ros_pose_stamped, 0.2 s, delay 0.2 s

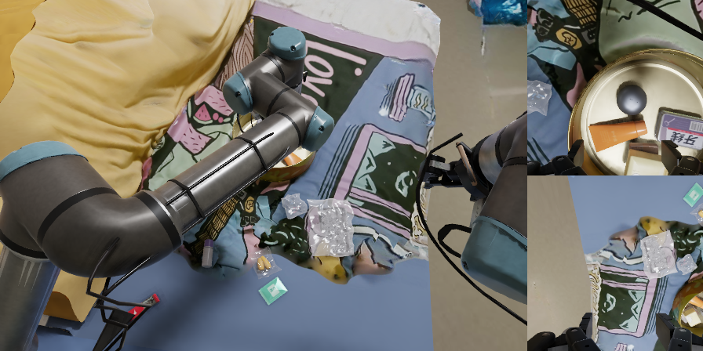R 471 -328 388, 32 -4 -95, 14 99 1, 68. L 729 -23 115, 1 -1 -100, 79 61 0, 81. Camera 140 -76 914, 49 9 -86, 18 -98 0
right_pose: {position: {x: 0.4711, y: -0.3278, z: 0.3875}, orientation: {x: 0.067, y: 0.984, z: -0.008, w: 0.163}}
right_gripper: {position: 0.0684}
left_pose: {position: {x: 0.7290, y: -0.0229, z: 0.1146}, orientation: {x: 0.439, y: 0.898, z: -0.003, w: 0.009}}
left_gripper: {position: 0.0813}

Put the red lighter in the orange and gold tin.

right_pose: {position: {x: 0.4712, y: -0.3278, z: 0.3874}, orientation: {x: 0.067, y: 0.984, z: -0.007, w: 0.162}}
right_gripper: {position: 0.0686}
left_pose: {position: {x: 0.6074, y: 0.0139, z: 0.1588}, orientation: {x: 0.424, y: 0.906, z: -0.003, w: 0.004}}
left_gripper: {position: 0.0820}
